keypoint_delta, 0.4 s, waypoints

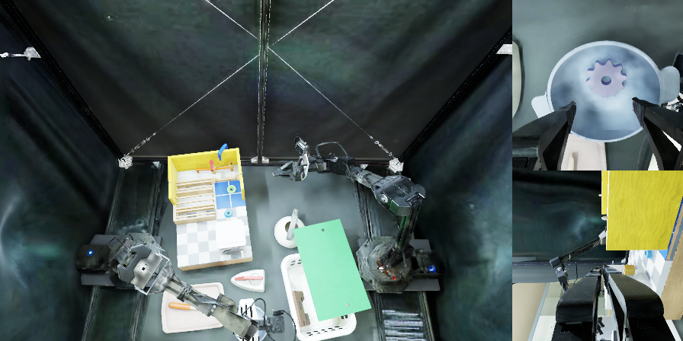R 74 1025 496, -99 -1 -15, -2 100 2, 0. L -21 1181 7, 9 100 2, 8 2 -100, 58. Camera 1244, 0 90 44, 100 0 0

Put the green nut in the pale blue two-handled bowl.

R499500501501502498501502499 L501466499505499491507501501
